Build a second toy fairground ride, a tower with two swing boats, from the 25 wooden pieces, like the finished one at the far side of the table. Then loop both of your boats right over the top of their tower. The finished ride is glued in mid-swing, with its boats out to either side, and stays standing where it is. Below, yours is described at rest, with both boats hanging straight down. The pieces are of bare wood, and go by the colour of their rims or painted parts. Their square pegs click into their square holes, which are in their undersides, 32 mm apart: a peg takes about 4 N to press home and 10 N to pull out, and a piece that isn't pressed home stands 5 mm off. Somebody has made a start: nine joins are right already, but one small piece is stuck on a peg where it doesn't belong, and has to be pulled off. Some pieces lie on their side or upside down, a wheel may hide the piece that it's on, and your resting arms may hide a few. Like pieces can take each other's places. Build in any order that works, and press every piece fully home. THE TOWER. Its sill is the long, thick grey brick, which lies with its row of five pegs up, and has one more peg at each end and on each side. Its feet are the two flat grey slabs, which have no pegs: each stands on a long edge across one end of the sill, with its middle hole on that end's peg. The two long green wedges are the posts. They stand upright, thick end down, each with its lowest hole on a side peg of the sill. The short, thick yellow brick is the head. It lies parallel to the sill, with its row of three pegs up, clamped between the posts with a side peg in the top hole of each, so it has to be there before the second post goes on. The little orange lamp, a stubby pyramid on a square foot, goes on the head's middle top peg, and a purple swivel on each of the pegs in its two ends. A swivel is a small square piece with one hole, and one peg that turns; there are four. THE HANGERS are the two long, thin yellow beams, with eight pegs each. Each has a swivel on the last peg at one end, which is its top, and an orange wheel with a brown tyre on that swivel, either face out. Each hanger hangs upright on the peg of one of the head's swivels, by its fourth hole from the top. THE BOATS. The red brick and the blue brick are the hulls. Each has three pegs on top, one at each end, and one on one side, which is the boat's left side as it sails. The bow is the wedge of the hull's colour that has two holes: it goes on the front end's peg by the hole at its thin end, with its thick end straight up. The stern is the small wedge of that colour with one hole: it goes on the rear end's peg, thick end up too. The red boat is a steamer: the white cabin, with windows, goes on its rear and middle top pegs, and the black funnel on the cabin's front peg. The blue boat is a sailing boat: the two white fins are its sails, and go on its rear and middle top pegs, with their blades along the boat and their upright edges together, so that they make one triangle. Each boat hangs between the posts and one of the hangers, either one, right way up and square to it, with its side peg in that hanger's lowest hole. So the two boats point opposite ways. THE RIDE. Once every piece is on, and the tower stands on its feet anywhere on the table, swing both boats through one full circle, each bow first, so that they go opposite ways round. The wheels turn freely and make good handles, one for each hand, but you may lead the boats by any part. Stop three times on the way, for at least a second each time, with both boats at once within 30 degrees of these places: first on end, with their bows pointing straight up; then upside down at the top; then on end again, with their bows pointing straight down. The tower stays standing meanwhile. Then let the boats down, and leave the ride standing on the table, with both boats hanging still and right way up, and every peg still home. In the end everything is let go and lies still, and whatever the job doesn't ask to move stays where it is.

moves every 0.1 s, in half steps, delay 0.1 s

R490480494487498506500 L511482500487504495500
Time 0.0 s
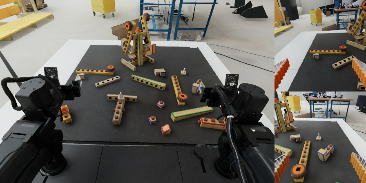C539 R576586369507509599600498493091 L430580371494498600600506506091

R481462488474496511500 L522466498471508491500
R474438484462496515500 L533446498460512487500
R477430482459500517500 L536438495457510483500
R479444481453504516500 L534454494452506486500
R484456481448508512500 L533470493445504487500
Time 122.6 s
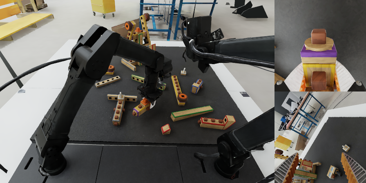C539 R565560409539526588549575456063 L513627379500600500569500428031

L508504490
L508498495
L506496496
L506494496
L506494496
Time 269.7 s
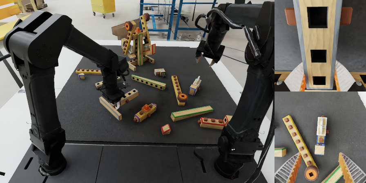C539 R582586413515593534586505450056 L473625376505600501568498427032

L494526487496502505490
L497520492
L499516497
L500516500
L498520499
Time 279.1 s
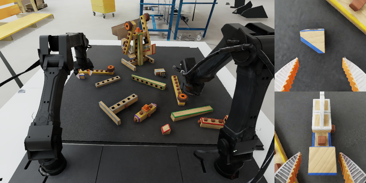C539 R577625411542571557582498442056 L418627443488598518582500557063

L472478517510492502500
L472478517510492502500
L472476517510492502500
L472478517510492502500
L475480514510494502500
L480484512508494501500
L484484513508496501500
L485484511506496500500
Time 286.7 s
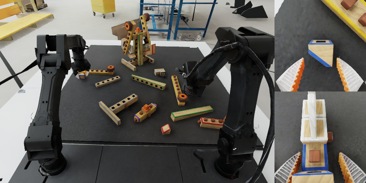C539 R583631416545569556580497440056 L414629445486597522579497561047

R491510513500494504500 L495474502
R490508509500494504500 L497474503
R490506505500494504500 L497474503
R490504505500494504500 L495474502
R490504503500494506500 L495474502
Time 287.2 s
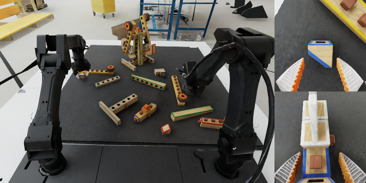C539 R583632417545569557580498440056 L414629445486596522579497561047

R490506503500494506500 L497474503
R490506503498494506500 L497474503
R490506503499494504500 L497474503
R489506502499494504500 L495474502
R489506500498494506500 L497474503
R489506500498494506500 L497474503
R489506500498494506500 L497476503
R489506500498494506500 L497476503
R489506500498494506500 L495476502
R491506501499494504500 L497476503
R494504500 L497476503
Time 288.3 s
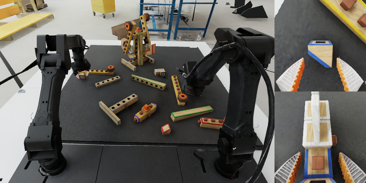C539 R583632418543569558581499441056 L414629445486596522579497561047

R496502499 L495476502
L495476502
L497476503
L497476503
L497476503
L495476502
L495476502
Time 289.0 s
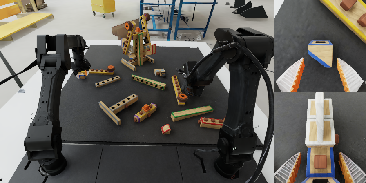C539 R582633418542570558581499442056 L414629445486596523579497561047

L497478503
L496484500
L496488500
L496490500
L496488500
L496488500
R501502496 L496488500
R501502498 L496488500
L496488500
L496488500
L498490499
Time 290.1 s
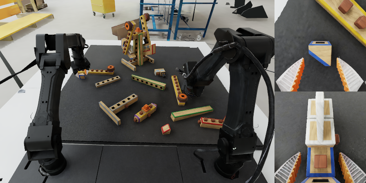C539 R582633418542570558582499442056 L413627446486596524579497561047

L498494499
hold
L501504498
L501506496
L501506496
L501506496
L501506496
L501506496
L501506496
L501506498
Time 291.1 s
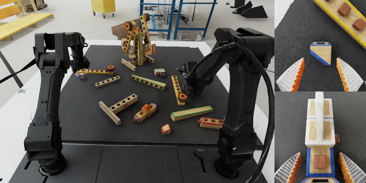C539 R582633418542570558581499442056 L413625446485596525579496561047

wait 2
L499512502
L499520504
L495530507
L495538509
L495542509
L495548507
L496554505
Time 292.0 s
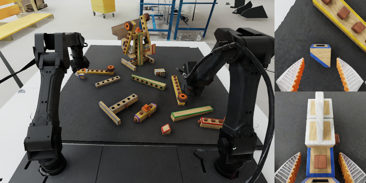C539 R582633418542570558581499442056 L412625447485595526579495561047

L496560505
L497564503
L497568501494500500500
L497570501494502500500
L498566499494502500500
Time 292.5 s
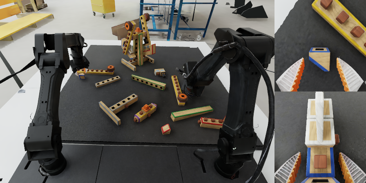C539 R582633418542570558581499442056 L412626448485595528579494561047

L498566495492502499500
L499568491489502500500
L500566489489502500500
L500564489489502500500
L502564490487502499500
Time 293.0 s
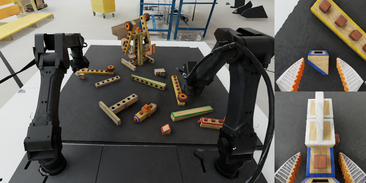C539 R582633418542570558581499442056 L412626449484594530579494561047

L502562490488502498500
L502562490490502498500
L501560492490502498500
L501558492490502498500
L501558492490502498500
L501558492490502498500
L501558492490502498500
L501558492490502498500
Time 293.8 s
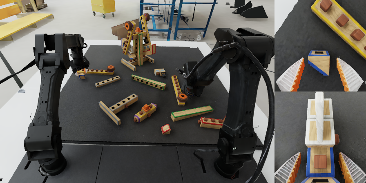C539 R582633418542570558581499442056 L411627449484594529579494561047

L501552492490502498500
L501534496494502500500
L501510503
L502494507
L502492507
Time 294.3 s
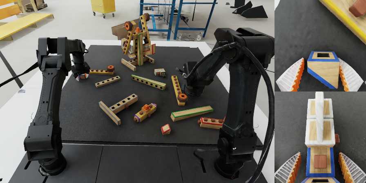C539 R582633418542570558582499442056 L411635447485596524579497561047

L502492507
L502492507
L502492507
L502492507
L502492507
L502492507
L502492507
L502494505
L502494505
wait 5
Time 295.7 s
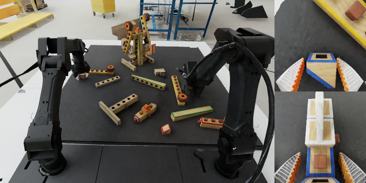C539 R582633418542570558582499442056 L411634448485596525579496561047

hold
L503502497
L503502497
R501500498500500500464 L503502497498500499473
R501500498500500500464 L503502497498500499473
R499500497500500500480 L503502497500500500486
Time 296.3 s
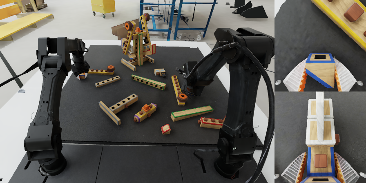C539 R582632418542570558582500442036 L411634448485595526579496561032

R500498494498500499490 L501504496498500499490
R500498494498500499490 L501504496498500499490
R500498494498500499490 L501504496498500499490
R500498494 L503504497
R500498494 L503504497
R500500494 L501504496
R500498494 L501504496
R500500494 L503504497
R500500494 L503504497
R500476496 L503480499
R499452497 L502458501
R496422499499498497490 L504430500500502500490
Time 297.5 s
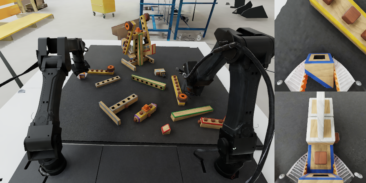C539 R582632418542570558582499442031 L411632450485595527579495561031

R493394508501494496490 L507416488496504499490
R481366523507486492490 L520398471492514499490
R470350533511478487490 L529372464494520498490
R460346532511470483490 L539354455496528499490
R451348526510466478490 L545334449501532496490
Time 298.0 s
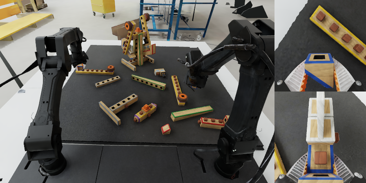C539 R581617417541570559585495447031 L411618451485594529582496557031

R464386521508474484490 L542354463506526496490
R464388516510472480490 L551346462510530495490
R463384513509468476490 L558348454508534495490
R454382512512466475490 L562358445506536496490
R455378517516466476490 L560360444508538497490
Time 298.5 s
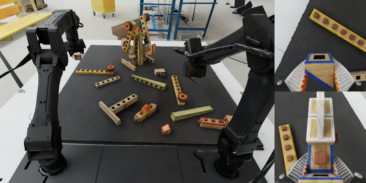C539 R574602417536566566592484465031 L415596445489594533590495544031

R460390515516470476490 L558366443508536497490
R473412513514480482490 L548398452506528496490
R470414512514478480490 L552408449504532495490
R468410511515476478490 L556410444504536495490
R466404510517476479490 L558406443504538495490
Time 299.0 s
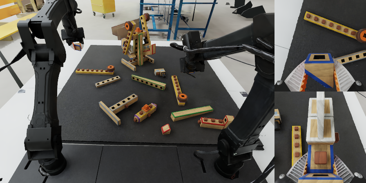C539 R567595416532563571594472483031 L421580440494592538596495527031

R460402508518472475490 L567398438508546497490
R457402505518468470490 L573396434508552497490
R467412507518476477490 L561416442506542496490
R469416503519474473490 L563430443504544495490
R468418500518472470490 L564438445503548497490
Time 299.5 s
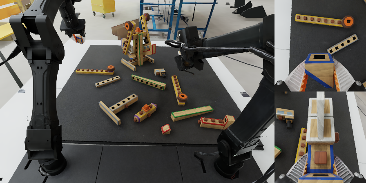C539 R560588415525558577591459501031 L429568433502591541600496504031

R456420496520468465490 L571438444505556498490
R453422493521466463490 L577434440508560497490
R455428494521466461490 L578434442510562497490
R457428494521466461490 L576444441508564497490
R456426496525466463490 L575458445506564496490
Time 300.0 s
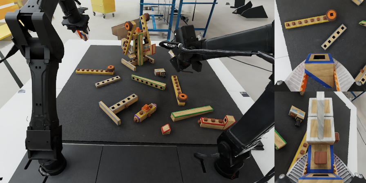C539 R551584412518554582577440523031 L437561428512590541597499474031

R457426494525466463490 L576466448503564497490
R457428494527468463490 L576470448504564495490
R455428494527468463490 L575470450506564496490
R456432492529468464490 L574468451508564495490
R456434492529468464490 L573466449509562493490
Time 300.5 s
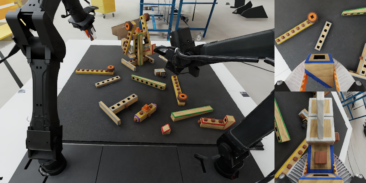C539 R543583407509550586551423539031 L447560425524590537582502442031

R459436491529470464490 L574470447509562493490
R456438492531470465490 L574474447509564493490
R457442490530470467490 L575476450510564491490
R457446488530472467490 L574478451510564491490
R459452489532472467490 L574482453509564488490
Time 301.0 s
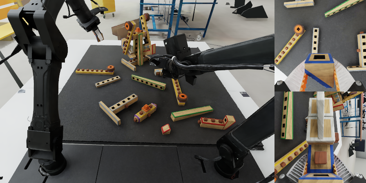C539 R535585402500546589518413545031 L457560421534589531557506418031

R460458487532472467490 L574488453509564488490
R463472486530472467490 L573496455507564488490
R461480485530472467490 L573506455505562487490
R463494484529474468490 L574514458503562486490
R466508483529474468490 L575526462501562485490
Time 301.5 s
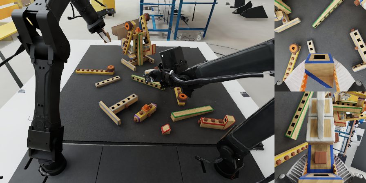C539 R529592396491543590483411541031 L466561418544587523526512404031

R474496494525484480490 L562516468501548487490
R468500500524486483490 L560532472497546486490
R459500506525486484490 L561546474495548485490
R461500506523488490490 L556542477492542486490
R473484509520494497490 L561552481493544484490
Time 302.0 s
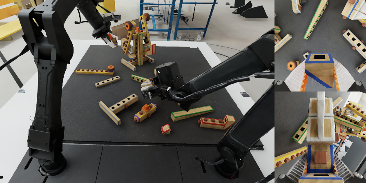C539 R524604391486543589458416534031 L474566416551585512498514401031

R483456517522500509490 L565560482492546482490
R485446518523502513490 L559548480494540483490
R488452515519504512490 L559560480490536481490
R489460513515504510490 L555570480488534482490
R489462511515504510490 L556580483486534482490
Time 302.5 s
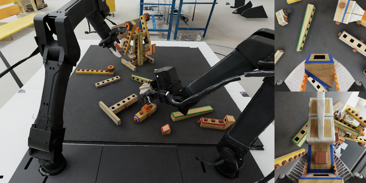C539 R523605391484541590454416530031 L481577416554584498477512403031

R489462511515504510490 L549564484486526482490
R489462511515504512490 L547564479483524483490
R489464511513504511490 L544564476483522483490
R489464511513504511490 L547576473481524482490
R490464509513504511490 L542562473482520485490
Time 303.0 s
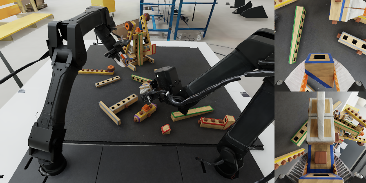C539 R523604391484540590454416529031 L485591417556582486464509407031

R490464509513504511490 L542566469480518484490
R490464509513504511490 L541564466480518484490
R490464509513504511490 L540566464481518482490
R490464509513504511490 L539564466480516484490
R490466509511504511490 L541550460480514484490
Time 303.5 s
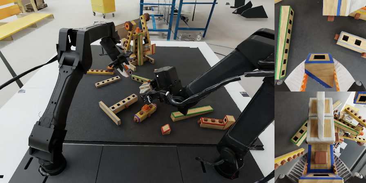C539 R523604391485539591455416529031 L489606415556579475454504411031

R492472510510504508490 L544532459482512485490
R495478509508504507490 L544520457482510485490
R495480509506502507490 L542516458482508485490
R495482507504502506490 L537518459482506486490
R493484506504500506490 L533518459481504488490
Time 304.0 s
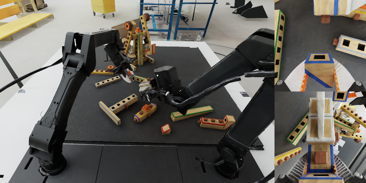C539 R522602392485536592456414527031 L493612413556577469448503414031

R495486507504500506490 L531516463483504489490
R495486507504500506490 L531514463483504489490
R495486507502500505490 L531514463481504488490
R496488505 L528512461481502488490
R496488505 L524510464482502491490
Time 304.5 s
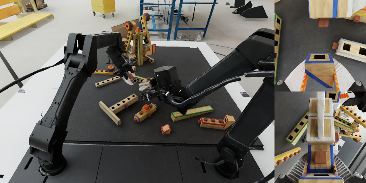C539 R522602392485535592457414526031 L495615411556576467447503416031

R496488505 L521504467484500492490
R496488505 L522498472485500490490
R496488505 L520498471485500490490
R496488505 L520498469484500492490
R496488505 L518498470484500492490
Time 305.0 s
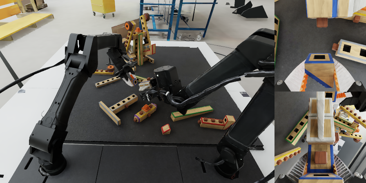C539 R522602392485535592457414526031 L496616410556576466446502416031

R496488505 L519498469484500492490
R496490505 L520498469484500492490
R494490504 L519498469484500492490
R494490504 L519498469484500492490
R494490504 L519498469484500492490
R496490505 L519496469484500492490
R496488505 L519496469484500492490
R497490503 L518494475486500492490
R497492503 L515492478488500493490
R497492503 L512494479488500493490
R497492503 L512494479488500493490
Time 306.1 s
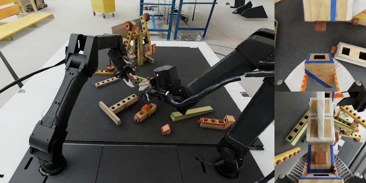C539 R522601392485535592457414526031 L496616409557574465446501416031

R495492502 L512494479488500493490
R495492502 L512494479488500493490
R495492502 L512494479488500493490
R497492503 L512494479490500494490
R497492503 L510496480489500496490
R497492503 L508498479488500498490
R497494501 L507498481490500498490
R497494501 L505498481490500498490
R497494501 L507498481490500498490
